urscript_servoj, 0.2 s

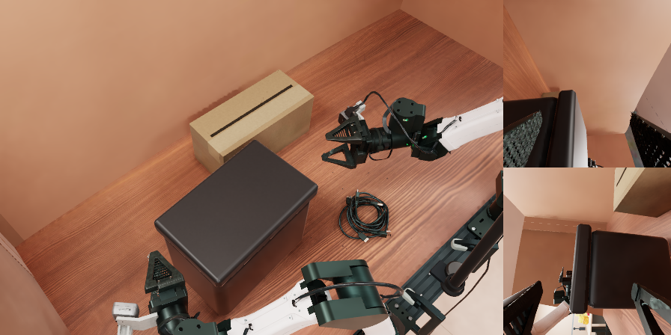R joints 34 95 46 45 -24 82, 358 73 238, 53 85 -6, 6 -11 -99, 91. L joints 62 111 67 58 81 -97, 346 556 280, 95 -31 3, -6 -9 99, 91. Camera -32 650 1090, 44 -38 -81, -65 -76 0
servoj([0.5985, 1.6609, 0.8009, 0.7911, -0.4266, 1.4283]) # right
rq_move(0) # right
servoj([1.0840, 1.9454, 1.1743, 1.0076, 1.4091, -1.6995]) # left
rq_move(0) # left

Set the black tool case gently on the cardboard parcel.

servoj([0.6319, 1.7368, 0.9000, 0.8361, -0.4591, 1.5461]) # right
servoj([1.0801, 2.0202, 1.2236, 1.0622, 1.4447, -1.8236]) # left
